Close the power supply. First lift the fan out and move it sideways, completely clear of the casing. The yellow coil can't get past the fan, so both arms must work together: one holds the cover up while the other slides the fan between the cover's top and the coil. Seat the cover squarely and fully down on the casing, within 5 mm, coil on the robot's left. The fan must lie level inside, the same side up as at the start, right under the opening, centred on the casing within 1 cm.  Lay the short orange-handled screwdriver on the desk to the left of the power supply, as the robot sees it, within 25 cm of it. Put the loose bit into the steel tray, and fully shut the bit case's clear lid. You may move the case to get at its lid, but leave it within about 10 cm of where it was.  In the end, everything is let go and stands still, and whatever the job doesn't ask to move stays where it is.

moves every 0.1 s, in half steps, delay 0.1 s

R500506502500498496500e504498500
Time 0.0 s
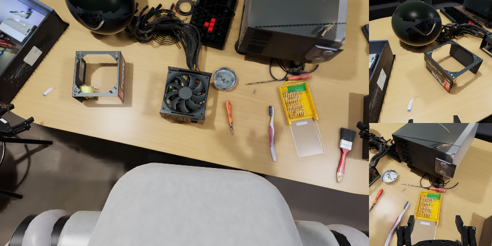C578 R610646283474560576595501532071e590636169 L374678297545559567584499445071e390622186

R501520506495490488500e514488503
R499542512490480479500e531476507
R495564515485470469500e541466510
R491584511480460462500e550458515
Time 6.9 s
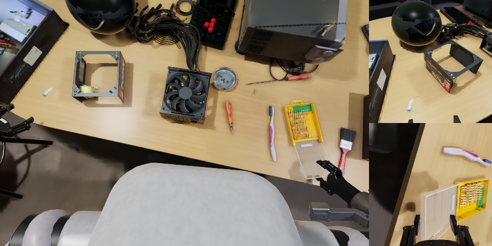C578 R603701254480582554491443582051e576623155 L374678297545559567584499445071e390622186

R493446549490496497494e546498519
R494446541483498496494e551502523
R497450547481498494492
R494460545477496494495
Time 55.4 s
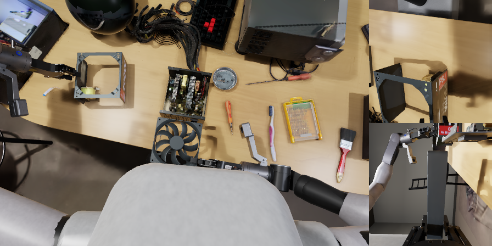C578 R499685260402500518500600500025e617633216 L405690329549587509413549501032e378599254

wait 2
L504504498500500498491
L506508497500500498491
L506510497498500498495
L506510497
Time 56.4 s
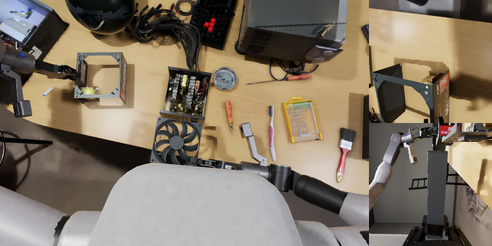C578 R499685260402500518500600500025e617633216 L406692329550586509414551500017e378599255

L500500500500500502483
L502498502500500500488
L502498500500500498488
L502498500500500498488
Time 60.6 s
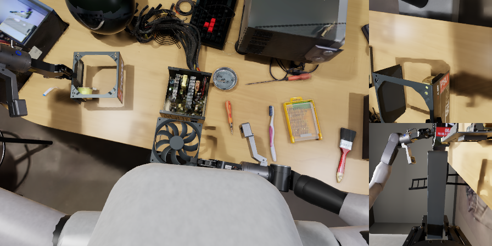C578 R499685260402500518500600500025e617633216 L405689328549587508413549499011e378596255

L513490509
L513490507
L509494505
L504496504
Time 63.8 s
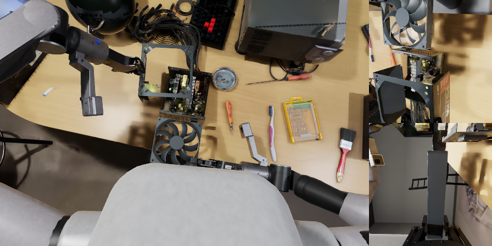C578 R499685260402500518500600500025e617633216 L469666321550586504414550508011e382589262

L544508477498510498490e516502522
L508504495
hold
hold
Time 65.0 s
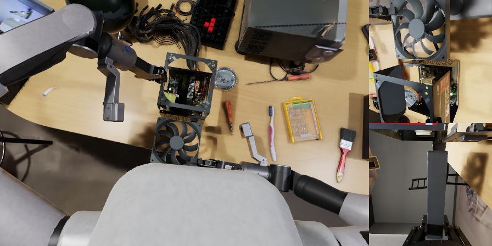C578 R499685260402500518500600500025e617633216 L480668317548588499413548515011e388588270

L502512498
L498512498
L492512501
L490512503
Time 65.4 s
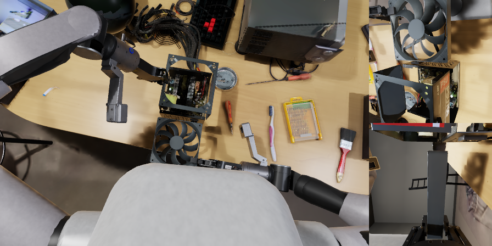C578 R499685260402500518500600500025e617633216 L481669316547588499413547515011e388588271

L490510503
L490512503500500498490
L490516503500500496490
L488520505502498496490
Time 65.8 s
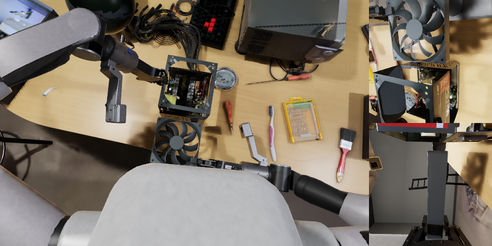C578 R499685260402500518500600500025e617633216 L480671316549587498414549515011e388590271

L490524505502500496490
L488532501
L484540498498500502490
L492534501500500500492
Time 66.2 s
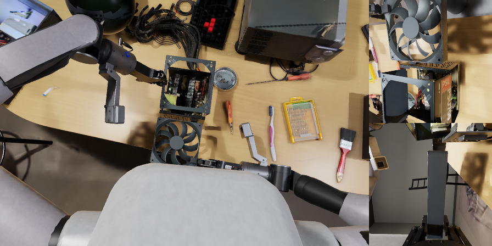C578 R499685260402500518500600500025e617633216 L480674316553585498416552515005e387592270

L492534503
L492526501
L492522501
L492522501
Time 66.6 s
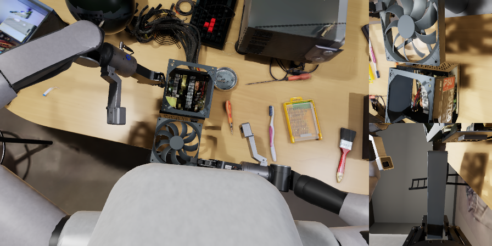C578 R499685260402500518500600500025e617633216 L480678317554584498417554515000e387594271

L490526501
L488528499501500506500
L488526497499500508500
L487528493499502508500
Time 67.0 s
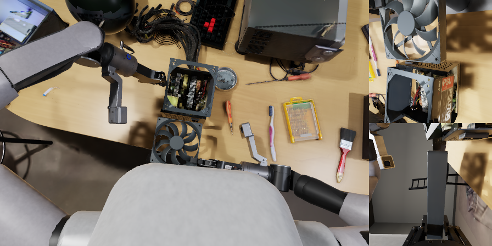C578 R499685260402500518500600500025e617633216 L481678318555584499417554515000e388594271

L489530493499502506500
L490524497
L492516499
L492512499
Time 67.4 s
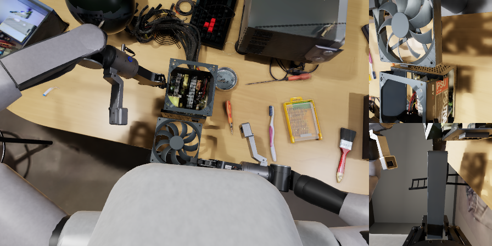C578 R499685260402500518500600500025e617633216 L480681317553585498416553514000e388595272

L492510499
L492510499
L492510499
L492510499
L494506499
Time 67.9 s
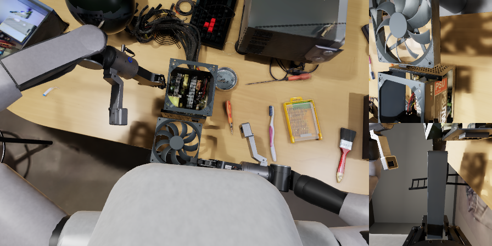C578 R499685260402500518500600500025e617633216 L480682317553585498416552515000e388595272

L496504500
hold
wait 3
L498480500500500500514
L496460500500500500507
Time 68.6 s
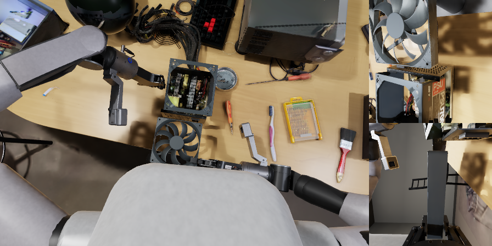C578 R499685260402500518500600500025e617633216 L479683317551586498415551515001e388595272

L504460498504498500510
L508470499510498503505
L512480495511498505513
L514484495513498505509
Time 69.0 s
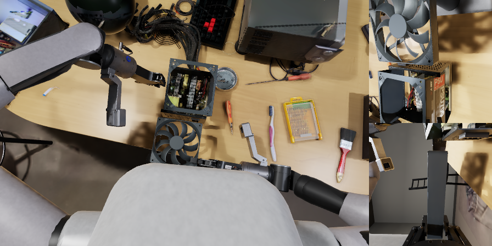C578 R499685260402500518500600500025e617633216 L478678317548588503413547517014e387593270

L515488492513498505513
L512492495513498507509
L510498497508500503506
L510502499
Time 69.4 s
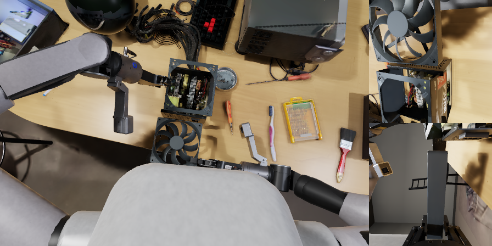C578 R499685260402500518500600500025e617633216 L480676316544589512411541519028e387592269

L508506501
L508506501
L506506501
L504502502
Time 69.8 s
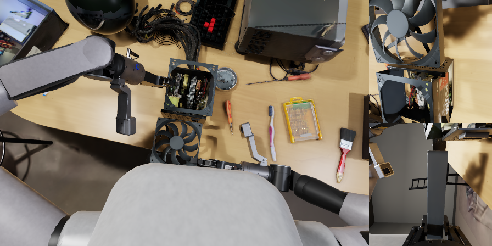C578 R499685260402500518500600500025e617633216 L482677316544589512411541520029e387592270

hold
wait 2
L502504502500498502494
L504508502500498502494
L504508496
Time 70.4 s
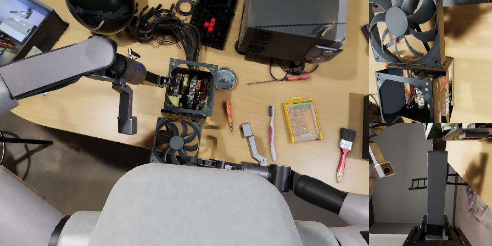C578 R499685260402500518500600500025e617633216 L482678317543589513411540520026e388592271

L502508498
L504508500
L502506502
L502502500
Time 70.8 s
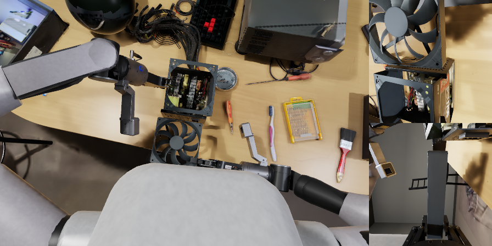C578 R499685260402500518500600500025e617633216 L483680317543589513411540520024e388592272

hold
hold
hold
L500500500500500502476
L500500500500500502476
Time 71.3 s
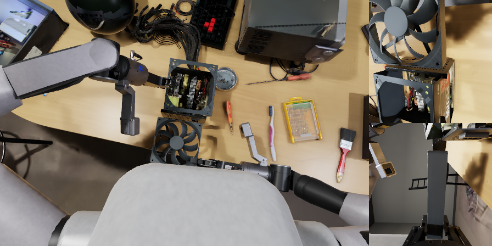C578 R499685260402500518500600500025e617633216 L483680317543589513410540520018e388592272

L502500498500500500488
L502498498500500500489
L502498498500500500489
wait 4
L498498502500500498490
L496498502498502496490
L495496507497502494490
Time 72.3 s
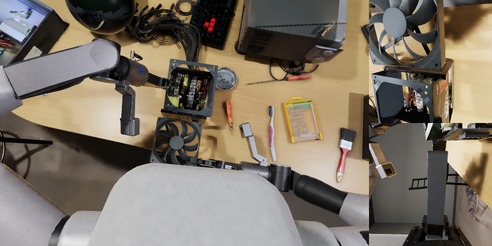C578 R499685260402500518500600500025e617633216 L483680316543590512411540520012e388592272

L495496509499502494490
L497498508
L497498506
L499498506
